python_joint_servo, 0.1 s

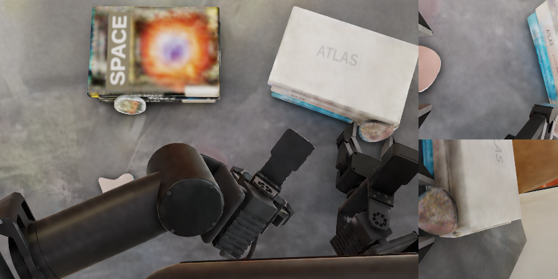R joints 22 -20 26 -93 -35 -11 -40, 354 -248 24, 82 -28 -50, -39 -92 -12, 62. L joints -23 20 -69 -101 80 56 59, 260 -53 34, 27 -22 -94, -63 -78 0, 78. Camera 154 38 911, 22 -1 -98, -2 -100 0
right.servo_j([0.381, -0.355, 0.457, -1.616, -0.609, -0.198, -0.702])
right.gripper.move(0.062)
left.servo_j([-0.408, 0.349, -1.213, -1.762, 1.398, 0.971, 1.028])
left.gripper.move(0.078)

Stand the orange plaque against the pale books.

right.servo_j([0.380, -0.354, 0.457, -1.615, -0.607, -0.199, -0.702])
right.gripper.move(0.061)
left.servo_j([-0.409, 0.350, -1.221, -1.747, 1.379, 0.962, 1.006])
left.gripper.move(0.074)
